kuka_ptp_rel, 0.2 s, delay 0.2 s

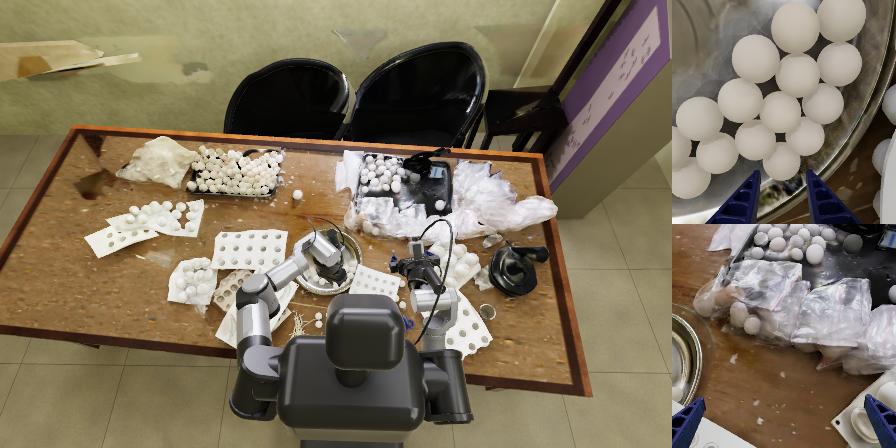R joints -11 -7 -6 -139 -14 86 -93, 442 -212 232, 82 13 -56, 17 -99 2, 103. L joints -64 28 -57 -66 70 79 65, 394 50 39, -6 -17 -98, -38 -91 18, 30. Camera -90 9 1426, 48 3 -88, 1 -100 -2

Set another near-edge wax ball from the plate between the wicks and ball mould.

L: PTP_REL {A1 0.05, A2 -0.54, A3 -0.14, A4 1.04, A5 -0.13, A6 -0.47, A7 0.50}
L: GRIP(30.1)
